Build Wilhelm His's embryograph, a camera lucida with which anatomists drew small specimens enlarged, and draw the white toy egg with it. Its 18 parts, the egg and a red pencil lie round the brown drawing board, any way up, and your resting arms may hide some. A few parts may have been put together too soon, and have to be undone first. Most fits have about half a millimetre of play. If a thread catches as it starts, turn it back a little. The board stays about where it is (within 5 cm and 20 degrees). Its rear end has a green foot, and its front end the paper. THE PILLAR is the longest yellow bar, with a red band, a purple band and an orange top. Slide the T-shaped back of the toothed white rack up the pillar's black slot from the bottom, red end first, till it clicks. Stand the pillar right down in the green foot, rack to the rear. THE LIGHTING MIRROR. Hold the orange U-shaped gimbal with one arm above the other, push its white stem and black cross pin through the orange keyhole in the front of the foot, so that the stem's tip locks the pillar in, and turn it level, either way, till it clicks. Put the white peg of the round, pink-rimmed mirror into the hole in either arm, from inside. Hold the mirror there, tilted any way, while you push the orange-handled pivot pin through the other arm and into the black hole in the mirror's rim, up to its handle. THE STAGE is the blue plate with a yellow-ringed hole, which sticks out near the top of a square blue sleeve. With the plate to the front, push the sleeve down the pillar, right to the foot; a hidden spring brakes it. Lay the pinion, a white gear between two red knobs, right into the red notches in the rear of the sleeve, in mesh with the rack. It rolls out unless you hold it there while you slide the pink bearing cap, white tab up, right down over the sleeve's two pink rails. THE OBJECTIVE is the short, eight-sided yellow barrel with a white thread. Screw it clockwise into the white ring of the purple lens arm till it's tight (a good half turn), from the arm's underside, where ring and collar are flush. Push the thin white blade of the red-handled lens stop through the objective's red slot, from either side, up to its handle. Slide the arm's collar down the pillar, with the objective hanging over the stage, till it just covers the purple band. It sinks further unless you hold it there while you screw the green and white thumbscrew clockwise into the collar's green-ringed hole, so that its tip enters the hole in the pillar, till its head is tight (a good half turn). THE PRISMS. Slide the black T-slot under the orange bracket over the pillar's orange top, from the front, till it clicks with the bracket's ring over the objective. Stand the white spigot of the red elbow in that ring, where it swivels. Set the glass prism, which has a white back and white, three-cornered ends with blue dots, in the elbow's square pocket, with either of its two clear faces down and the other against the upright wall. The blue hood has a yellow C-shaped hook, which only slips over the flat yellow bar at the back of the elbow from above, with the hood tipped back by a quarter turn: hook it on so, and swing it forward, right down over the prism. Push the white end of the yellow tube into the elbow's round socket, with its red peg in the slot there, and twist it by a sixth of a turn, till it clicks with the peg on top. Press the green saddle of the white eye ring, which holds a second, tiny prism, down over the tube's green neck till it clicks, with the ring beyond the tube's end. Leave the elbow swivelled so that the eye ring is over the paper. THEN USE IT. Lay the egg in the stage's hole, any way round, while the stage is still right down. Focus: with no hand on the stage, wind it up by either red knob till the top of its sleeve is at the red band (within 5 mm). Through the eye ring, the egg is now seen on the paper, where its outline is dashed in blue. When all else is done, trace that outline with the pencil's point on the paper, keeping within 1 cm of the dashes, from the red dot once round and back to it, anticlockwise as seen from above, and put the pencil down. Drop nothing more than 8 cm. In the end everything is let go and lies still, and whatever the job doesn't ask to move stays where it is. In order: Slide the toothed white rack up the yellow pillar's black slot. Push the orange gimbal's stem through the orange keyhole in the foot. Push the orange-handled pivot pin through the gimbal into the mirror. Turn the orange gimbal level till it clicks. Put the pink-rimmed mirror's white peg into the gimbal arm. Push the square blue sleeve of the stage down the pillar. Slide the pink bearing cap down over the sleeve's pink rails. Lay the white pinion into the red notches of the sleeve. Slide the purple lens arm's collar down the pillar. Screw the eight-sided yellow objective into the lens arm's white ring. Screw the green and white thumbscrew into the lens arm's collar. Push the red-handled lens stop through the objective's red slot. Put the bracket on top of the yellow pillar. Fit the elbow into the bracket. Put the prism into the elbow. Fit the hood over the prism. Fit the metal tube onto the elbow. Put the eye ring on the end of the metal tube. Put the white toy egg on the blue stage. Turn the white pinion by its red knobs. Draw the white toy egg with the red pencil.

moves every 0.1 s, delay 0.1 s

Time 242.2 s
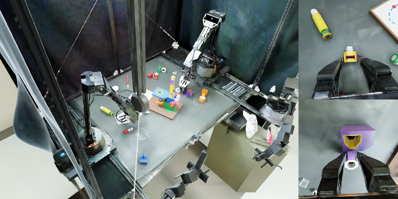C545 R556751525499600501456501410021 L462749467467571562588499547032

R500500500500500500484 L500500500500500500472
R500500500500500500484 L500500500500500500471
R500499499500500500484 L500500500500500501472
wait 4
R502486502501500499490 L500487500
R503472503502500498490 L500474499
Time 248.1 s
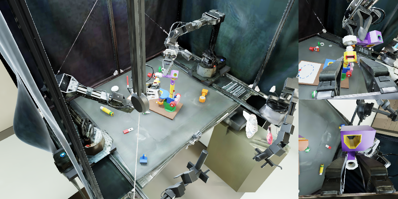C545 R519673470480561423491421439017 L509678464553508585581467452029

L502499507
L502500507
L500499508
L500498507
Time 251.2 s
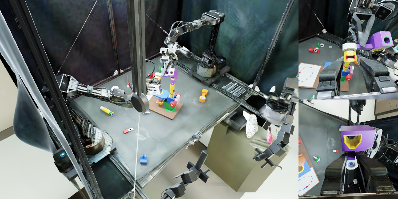C545 R517671468478560423453424455017 L510676468552509585582466453029

R500498492496511482490
R499499493496511482490
R499498493496511482490
R499499493496511482490
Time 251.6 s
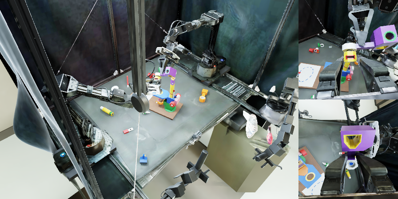C545 R516669467478560423431435468017 L510675468552509585582466453029

R498499494496512482490
R498499494496512482490
R497499494496512482490
R497500494495511482490
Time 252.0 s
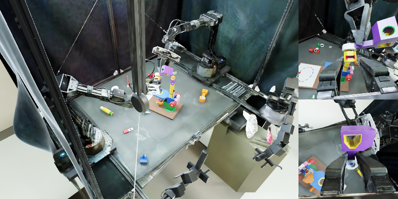C545 R514668466478560423415450485017 L510675468552509585582466453029

R497500494495511482490
R497500495495512481490
R496500495495512481490
R496501495495512482490
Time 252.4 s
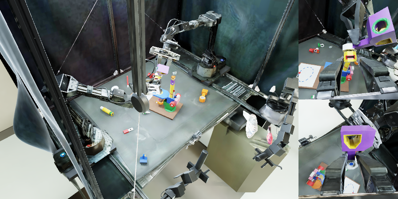C545 R512667466478560423405469503017 L510675469552509585582466453029

R496502496496512482490
R496502496496512482490
R495502496495512482490
R496502497495511482490
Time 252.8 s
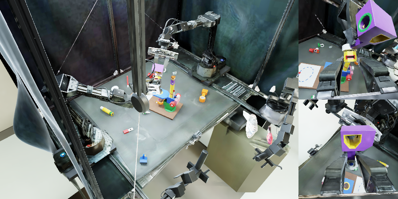C545 R510667466478560423403491521017 L510675468552509585582466453029

R495503497496511482490
R495503497496512482490
R495504497496512483490
R495503498495511483490
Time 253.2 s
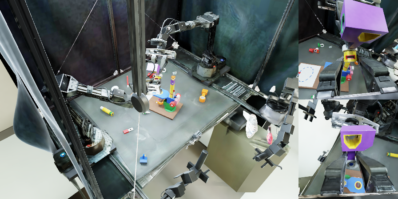C545 R508667467478560423408514537017 L510675468552509585582466453029

R495504499495511483490
R495504499495512483490
R494504500496512483490
R495504500496512483490
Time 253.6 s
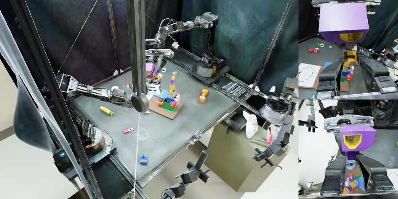C545 R506667468478560423421536550017 L510675468552509585582466453029

R495503500496511484490
R494504501496511484490
R495505501496512484490
R495505502496512484490
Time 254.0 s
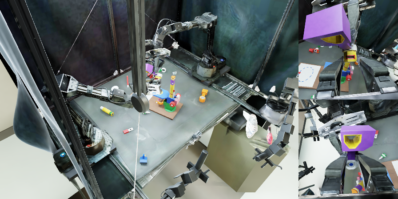C545 R504668469479560423440555559017 L510675468552509585582466453029

R495505502496512484490
R496506502496512484490
R496507503495512484490
R497505503495512484490
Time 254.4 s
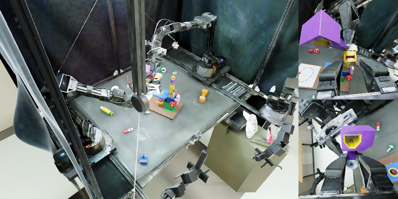C545 R503669470479560423464568563017 L510675468552508585582466453029

R497505503496512484490
R497505503496512484490
R497506504496513484490
R498506504495513485490
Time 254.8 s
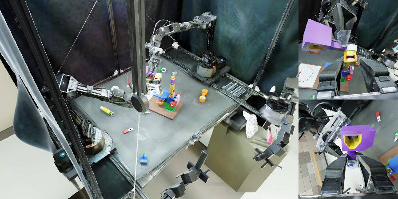C545 R502671471479560423491577563017 L510675468552508585582466453029

R498506503495513485490
R499505504496512485490
R499505503496512485490
R500506503496513485490
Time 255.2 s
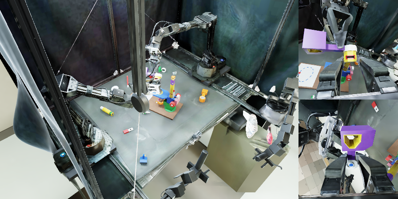C545 R502673473479560423519580557017 L510675468552509585582466453029

R500506503496513485490
R501505504496513485490
R501505503496512485490
R501505503496512485490
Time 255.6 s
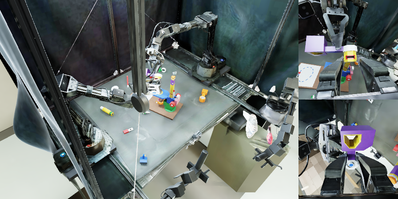C545 R503675474479560423545576547017 L510675468552509585582466453029

R502505503496512485490
R502505503496513485490
R503505502496513485490
R504505501496512485490
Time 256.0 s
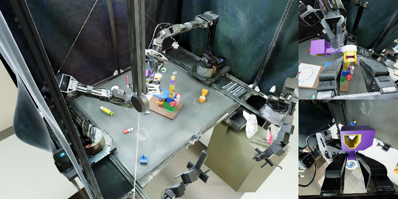C545 R504677475479560423567566534017 L510675468552509585582466453029

R505504501496512485490
R506505501496512485490
R504505500498508490490
R502503500499503496490
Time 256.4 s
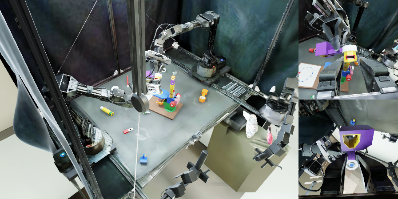C545 R505678475478560423582554519017 L510675469552509585582466453029

R502502500
R501502500
R502501500
hold
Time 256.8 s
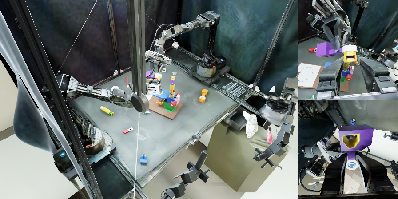C545 R505678475478560423583553517017 L510675469552509585582466453029

hold
R501502500
hold
R502502500
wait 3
R503502500499504493490
R505503501498509487490
R504502501498507490490
R502502500499503496490
hold
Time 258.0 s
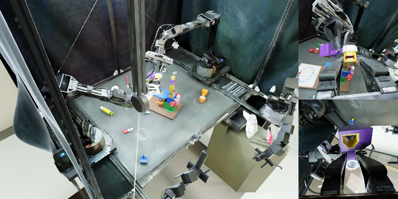C545 R506679476478560423590543508017 L510675469552509585582467453029

hold
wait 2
L500499500500500500514
L499497501500500500510
L500497499500500500508
